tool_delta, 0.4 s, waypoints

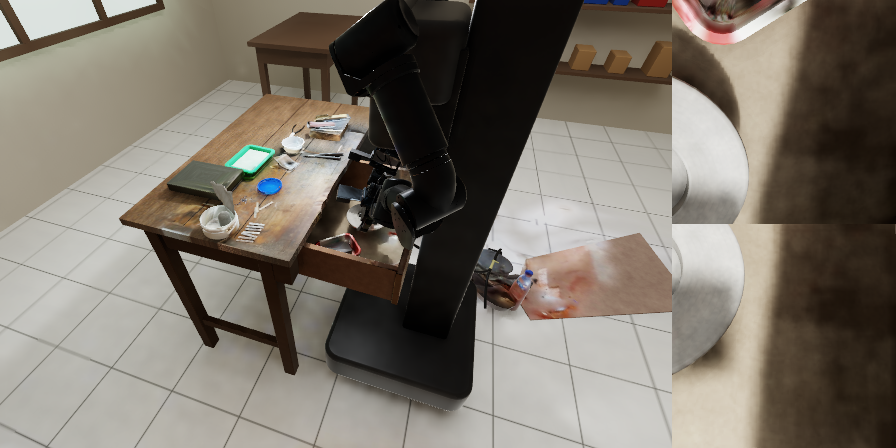R 104 800 982, -37 90 -22, 18 31 93, 46. L 85 801 876, -24 89 38, 17 -35 92, 47. Camera 687, -1 68 74, 100 1 0

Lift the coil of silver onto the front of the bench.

R528443429513501509498 L535520418477497497497
